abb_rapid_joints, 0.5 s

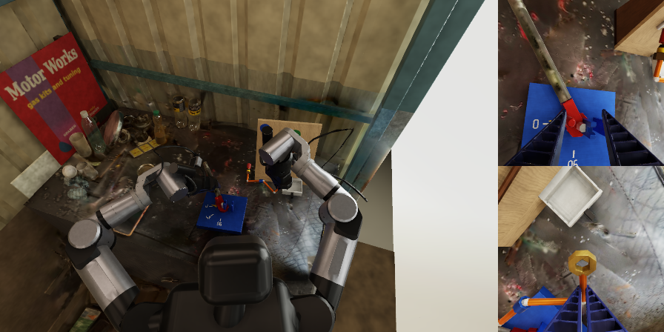R joints -112 -55 72 -68 -97 102 5, 475 -200 163, 15 -14 -98, -81 -58 -5, 7. L joints -98 67 -69 -97 94 58 33, 509 59 142, 47 -43 -77, -13 -90 42, 43. Camera -115 -40 1040, 63 -4 -78, -6 -100 0
T_ROB_R: MoveAbsJ [-111.7,-55.3,72.3,-67.6,-97.2,101.5,5.1], vmax, fine, tool0;
T_ROB_R: g_MoveTo 7.0;
T_ROB_L: MoveAbsJ [-98.1,66.6,-68.9,-96.6,94.3,57.6,33.0], vmax, fine, tool0;
T_ROB_L: g_MoveTo 43.0;

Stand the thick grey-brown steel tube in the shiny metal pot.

T_ROB_R: MoveAbsJ [-117.9,-53.5,80.1,-69.5,-88.9,100.7,-8.7], vmax, fine, tool0;
T_ROB_R: g_MoveTo 0.0;
T_ROB_L: MoveAbsJ [-103.3,58.8,-77.0,-97.0,74.7,63.8,4.0], vmax, fine, tool0;
T_ROB_L: g_MoveTo 43.7;
